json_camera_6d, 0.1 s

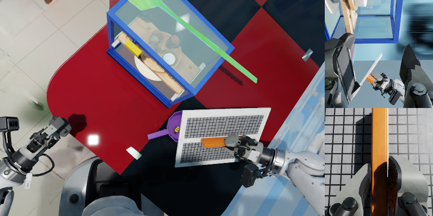R 219 122 706, -90 -27 36, 8 -88 -47, 15. L -278 40 563, 64 -74 22, 22 -10 -97, 41. Camera 846, 22 -10 -97
{"right": {"position": [0.219, 0.122, 0.706], "rotation": [-0.439, 0.395, -0.807, 0.077, -0.878, -0.472], "gripper": 0.015}, "left": {"position": [-0.278, 0.040, 0.563], "rotation": [-0.735, -0.670, -0.099, 0.223, -0.101, -0.970], "gripper": 0.041}}

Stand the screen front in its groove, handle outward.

{"right": {"position": [0.155, 0.125, 0.676], "rotation": [-0.422, 0.544, -0.725, 0.108, -0.765, -0.635], "gripper": 0.000}, "left": {"position": [-0.279, 0.040, 0.564], "rotation": [-0.735, -0.671, -0.098, 0.222, -0.101, -0.970], "gripper": 0.041}}
